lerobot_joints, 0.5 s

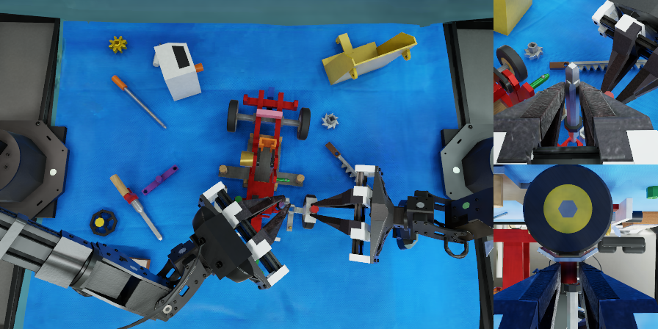R joints 30 0 60 56 -40 150, -79 -109 80, 12 86 -49, -99 13 -2, 12. L joints -30 21 15 -89 -63 55, -80 -37 163, 59 -77 -25, -79 -61 2, 10. Camera -136 20 657, 23 -1 -97, 1 -100 1
{"right_j1.pos": 29.9, "right_j2.pos": -0.3, "right_j3.pos": 60.1, "right_j4.pos": 56.4, "right_j5.pos": -40.2, "right_j6.pos": 150.2, "right_grip.pos": 20, "left_j1.pos": -30.0, "left_j2.pos": 20.9, "left_j3.pos": 15.4, "left_j4.pos": -89.3, "left_j5.pos": -63.1, "left_j6.pos": 55.2, "left_grip.pos": 16}

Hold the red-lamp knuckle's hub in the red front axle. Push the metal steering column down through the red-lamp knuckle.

{"right_j1.pos": 28.1, "right_j2.pos": 1.4, "right_j3.pos": 58.2, "right_j4.pos": 53.9, "right_j5.pos": -39.7, "right_j6.pos": 151.2, "right_grip.pos": 0, "left_j1.pos": -30.0, "left_j2.pos": 20.9, "left_j3.pos": 15.4, "left_j4.pos": -89.3, "left_j5.pos": -63.1, "left_j6.pos": 55.2, "left_grip.pos": 0}
